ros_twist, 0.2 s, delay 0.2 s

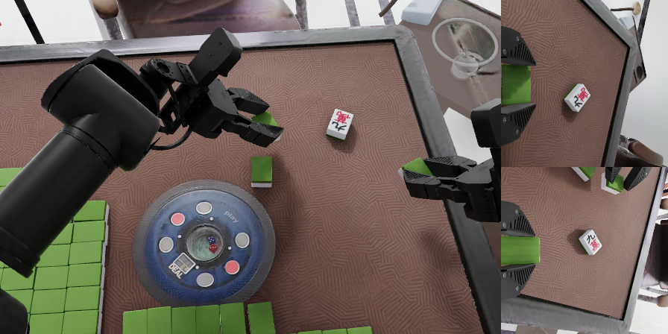R 499 -263 94, 59 27 -76, 42 -91 0, 35. L 628 -34 73, 26 -66 -70, -93 -36 0, 49. Camera 161 28 752, 49 -3 -87, -7 -100 0

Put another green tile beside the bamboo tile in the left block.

right_twist: {linear: {x: -0.082, y: 0.093, z: 0.022}, angular: {x: -0.03, y: 0.07, z: -0.18}}
right_gripper: {position: 0.000}
left_twist: {linear: {x: -0.039, y: 0.124, z: 0.034}, angular: {x: -0.02, y: -0.03, z: 0.49}}
left_gripper: {position: 0.006}
